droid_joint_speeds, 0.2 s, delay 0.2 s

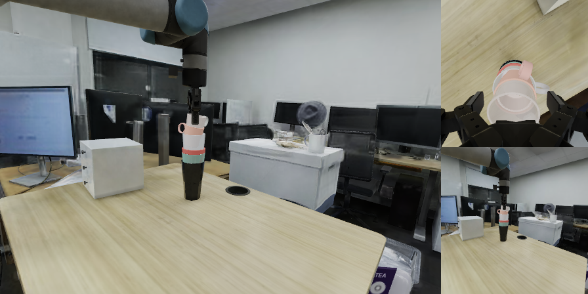R joints -199 -64 63 -89 -90 -157, 688 -95 260, 0 0 -100, 67 75 0, 85. Camera 141 -589 329, 80 56 -20, 58 -81 5

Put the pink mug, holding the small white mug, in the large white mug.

[0.00, 0.07, -0.53, 0.46, 0.00, 0.00, 0.00]
